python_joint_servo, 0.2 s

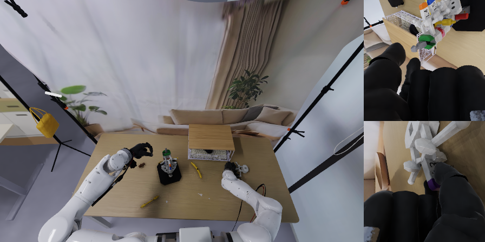R joints -49 -46 13 -69 -87 13 36, 534 -414 18, 2 -64 -77, -100 -3 0, 9, tips 8 -136 202, 14 -145 191, -20 -127 106, -7 -125 94, 13 -116 90. L joints -17 -11 19 -106 -47 14 -19, 492 208 385, -5 -94 -34, 89 11 -44, 17, tips -12 141 204, 4 160 197, -19 130 105, -5 128 94, 12 123 87. Camera -52 61 1270, 67 -4 -74, -5 -100 1
right.servo_j([-0.856, -0.799, 0.226, -1.207, -1.522, 0.231, 0.629])
right.gripper.move(0.009)
right.move_thumb(0.008, -0.136, 0.202)
right.move_index(0.014, -0.145, 0.191)
right.move_middle(-0.020, -0.127, 0.106)
right.move_ring(-0.007, -0.125, 0.094)
right.move_little(0.013, -0.116, 0.090)
left.servo_j([-0.300, -0.200, 0.332, -1.851, -0.816, 0.240, -0.328])
left.gripper.move(0.017)
left.move_thumb(-0.012, 0.141, 0.204)
left.move_index(0.004, 0.160, 0.197)
left.move_middle(-0.019, 0.130, 0.105)
left.move_ring(-0.005, 0.128, 0.094)
left.move_little(0.012, 0.123, 0.087)

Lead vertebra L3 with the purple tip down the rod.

right.servo_j([-0.838, -0.747, 0.236, -1.296, -1.512, 0.198, 0.676])
right.gripper.move(0.000)
right.move_thumb(0.008, -0.135, 0.202)
right.move_index(0.014, -0.146, 0.191)
left.gripper.move(0.020)
